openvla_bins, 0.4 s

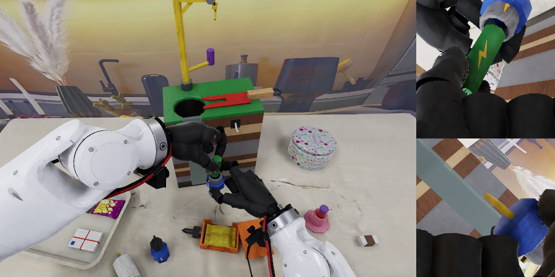R 17 101 584, -97 -4 24, -19 74 -65, 37, tips -36 -120 208, -22 -158 206, -30 -119 117, -5 -123 123, 0 -119 94. L 22 46 525, 74 58 35, 17 -66 74, 14, tips 2 128 216, 3 145 203, -11 112 130, -3 124 111, 16 121 105. Camera 673, -4 -69 -72

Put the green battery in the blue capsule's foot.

128 128 128 128 128 128 0 128 128 128 128 128 128 128 128 128 128 128 128 128 128 128 130 129 132 125 128 126 0 128 128 128 128 128 128 128 128 128 128 128 128 128 128 128
